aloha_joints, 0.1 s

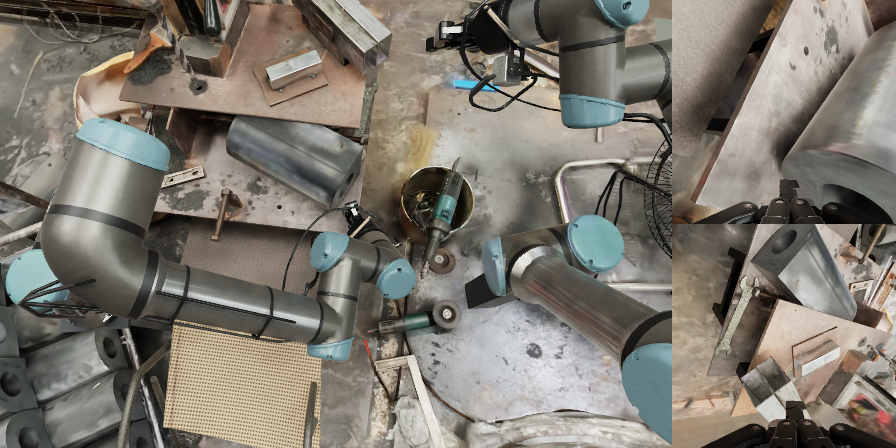R joints 98 -122 121 -123 -62 12, 338 -233 412, 43 54 -72, -22 84 50, 0. L joints -13 -52 88 -97 -52 -41, 160 -71 49, 70 23 -68, 65 19 74, 0. Camera -186 -29 1035, 31 -1 -95, -7 -100 -1
[-0.235, -0.902, 1.536, -1.687, -0.902, -0.711, 0.00, 1.716, -2.133, 2.105, -2.149, -1.075, 0.211, 0.00]

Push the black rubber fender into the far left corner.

[-0.143, -0.857, 1.498, -1.867, -0.884, -0.495, 0.00, 1.716, -2.133, 2.105, -2.149, -1.075, 0.211, 0.00]
